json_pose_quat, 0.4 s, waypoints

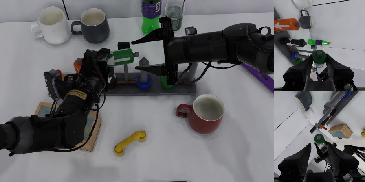R 366 -4 218, 19 89 -42, -75 -14 -64, 49. L 360 80 204, 93 -26 -25, 24 -5 97, 36. Camera -23 -13 719, 50 3 -86, 2 -100 -2
{"right": {"position": [0.366, -0.004, 0.218], "rotation": [0.517, -0.740, 0.403, 0.152], "gripper": 0.049}, "left": {"position": [0.360, 0.080, 0.204], "rotation": [0.492, 0.626, 0.482, 0.367], "gripper": 0.036}}

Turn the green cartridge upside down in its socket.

{"right": {"position": [0.365, -0.003, 0.215], "rotation": [0.514, -0.739, 0.408, 0.151], "gripper": 0.050}, "left": {"position": [0.360, 0.079, 0.204], "rotation": [0.491, 0.626, 0.482, 0.366], "gripper": 0.022}}
